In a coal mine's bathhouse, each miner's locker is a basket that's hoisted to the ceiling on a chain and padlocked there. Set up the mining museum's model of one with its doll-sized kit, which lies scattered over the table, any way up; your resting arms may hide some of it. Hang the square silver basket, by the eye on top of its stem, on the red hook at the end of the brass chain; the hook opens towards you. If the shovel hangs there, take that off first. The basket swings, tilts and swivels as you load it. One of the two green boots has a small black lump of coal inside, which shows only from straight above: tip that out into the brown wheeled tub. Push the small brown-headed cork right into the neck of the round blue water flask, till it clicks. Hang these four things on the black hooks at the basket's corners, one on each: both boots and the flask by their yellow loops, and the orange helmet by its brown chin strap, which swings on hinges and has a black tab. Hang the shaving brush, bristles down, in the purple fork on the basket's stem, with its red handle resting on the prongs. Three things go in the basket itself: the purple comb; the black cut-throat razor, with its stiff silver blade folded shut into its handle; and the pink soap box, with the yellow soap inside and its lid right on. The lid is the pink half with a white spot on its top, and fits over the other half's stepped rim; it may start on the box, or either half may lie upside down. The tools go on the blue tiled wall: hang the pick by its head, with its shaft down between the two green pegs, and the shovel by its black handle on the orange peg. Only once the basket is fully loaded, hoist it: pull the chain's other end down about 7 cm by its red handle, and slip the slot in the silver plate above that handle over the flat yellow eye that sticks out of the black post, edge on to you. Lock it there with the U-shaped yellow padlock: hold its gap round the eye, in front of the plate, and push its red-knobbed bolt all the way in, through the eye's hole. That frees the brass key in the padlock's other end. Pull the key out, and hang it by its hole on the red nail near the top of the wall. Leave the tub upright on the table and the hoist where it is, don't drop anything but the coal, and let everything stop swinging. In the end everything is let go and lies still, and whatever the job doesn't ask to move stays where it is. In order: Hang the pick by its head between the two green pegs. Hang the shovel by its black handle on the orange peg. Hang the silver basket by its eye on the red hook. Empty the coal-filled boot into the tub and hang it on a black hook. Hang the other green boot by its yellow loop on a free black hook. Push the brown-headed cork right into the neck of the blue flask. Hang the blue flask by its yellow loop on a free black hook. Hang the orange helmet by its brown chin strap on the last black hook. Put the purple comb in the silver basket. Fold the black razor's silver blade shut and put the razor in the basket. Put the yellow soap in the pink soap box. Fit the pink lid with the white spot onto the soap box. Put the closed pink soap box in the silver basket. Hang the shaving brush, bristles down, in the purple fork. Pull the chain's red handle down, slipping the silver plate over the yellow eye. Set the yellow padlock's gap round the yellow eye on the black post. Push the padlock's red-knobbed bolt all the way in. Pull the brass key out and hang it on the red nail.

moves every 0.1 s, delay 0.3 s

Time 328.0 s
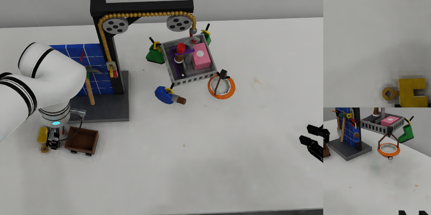C566 R565663310438558552564500577021e629567249 L437696320479598502510500599034e437590275

R474501496493504512507 L500476500
R456501493489506520505 L501468502502491497490
R447501493487507524500 L504466503504482494490
R441502491485506526500 L511471501505474491490
R440501491484506526500e482539503 L517477499505469489490
R439500491483505526500e478540503 L527483496504467488490
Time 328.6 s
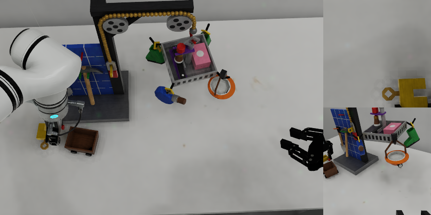C566 R553664307431552550568523570027e627573251 L439686320482598502501498600034e431587275

R439501489482503526500 L533486494503467488490
R441501489482501525500 L537488492501468487490
R440499491482501524500 L538489491499468487490
R450499493485500520500e468531503 L540489491498468487490
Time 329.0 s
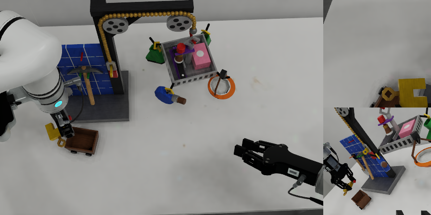C566 R531665303419537545558562552027e619588253 L448677320496600505455494589034e425586273

R459499493488499516500e471526500 L542488491497468487490
R479500495495500508500 L544489491495468487490
R491499497 L547489491494469486490
L551489490493471486490
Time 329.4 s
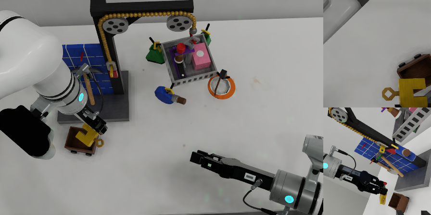C566 R511665299411522539536588532027e608600256 L464672318512599507418506556034e425590270

L551490490493471487490
L544492491493477489490
L536493492494483491490
L519497496496491496490
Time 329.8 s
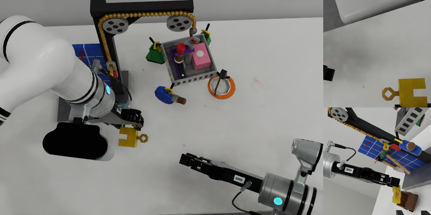C566 R507665298410519539532590530027e604603256 L483667316527596509404526512034e429595267

L507499497
hold
hold
hold
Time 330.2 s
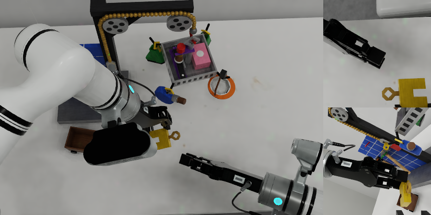C566 R507665298410519539532590530027e604603256 L495665314535593509407536490034e434599266

hold
R492500508499499500500
R485501514
R487500512
R489501510499500501500
R490502510
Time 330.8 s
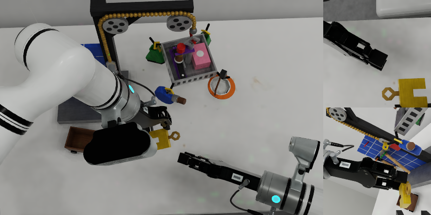C566 R505665300410520538532590529027e603603257 L494665314535593509407536490034e434599266

R488500510
R491500507
R493501506
R493501505
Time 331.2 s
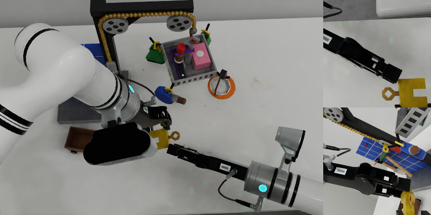C566 R501666304409519537531591528027e598604260 L494665314535593509407536490034e434599266

R493501505
R493501504
R494501504
R497500503
